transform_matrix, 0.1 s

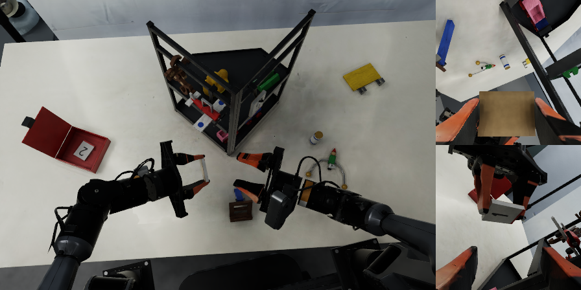R 228 -1 202, 43 89 -17, 63 -17 75, 65. L 240 90 196, 35 -77 -53, 90 12 42, 51. Camera 73 59 874, 31 -2 -95, -8 -100 -1
right matrix: -0.639 0.635 0.434 0.228 0.434 -0.169 0.885 -0.001 0.635 0.754 -0.167 0.202; gripper: 0.065
left matrix: 0.260 0.901 0.347 0.240 0.626 0.116 -0.771 0.090 -0.735 0.418 -0.534 0.196; gripper: 0.051

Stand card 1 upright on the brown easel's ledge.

right matrix: -0.759 0.483 0.437 0.241 0.463 -0.072 0.883 0.020 0.459 0.872 -0.169 0.183; gripper: 0.070
left matrix: 0.042 0.945 0.326 0.251 0.595 0.238 -0.768 0.095 -0.803 0.226 -0.552 0.185; gripper: 0.045
